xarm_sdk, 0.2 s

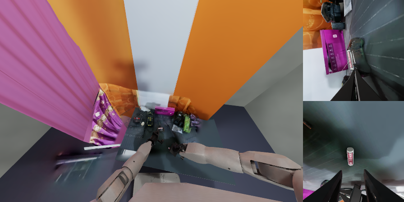R 360 -131 52, 22 25 -94, -76 64 -1, 41. L 539 -16 36, 79 -50 -35, -30 18 -94, 2. Base. Camera 159 61 994, 66 0 -75, 0 -100 0
right.set_servo_cartesian([359.8, -130.6, 52.4, -179.5, 19.2, -130.0])
right.set_gripper_position(388)
left.set_servo_cartesian([539.5, -15.6, 35.5, -110.3, -0.2, -122.1])
left.set_gripper_position(17)
base.move(0.0, 0.0, 0.0)

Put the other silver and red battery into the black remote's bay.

right.set_servo_cartesian([361.7, -138.0, 47.1, -179.6, 18.6, -130.3])
right.set_gripper_position(400)
left.set_servo_cartesian([535.6, -11.5, 25.9, -112.2, -0.2, -122.0])
left.set_gripper_position(28)
